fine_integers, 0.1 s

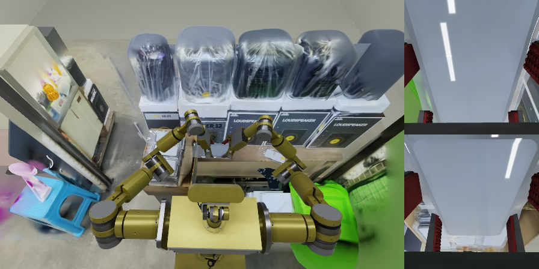R 443 -63 355, 2 50 -87, -100 6 0, 80. L 446 0 343, -1 -29 -96, 100 -4 0, 79. Camera -128 23 1432, 53 3 -85, 2 -100 -2
44289,-6323,35461,-18666,19787,5042,8029,44587,-16,34253,21006,20254,-3127,7882

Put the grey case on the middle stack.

44347,-7043,36939,-18642,19811,5027,8300,44585,10,34246,21006,20254,-3127,6475
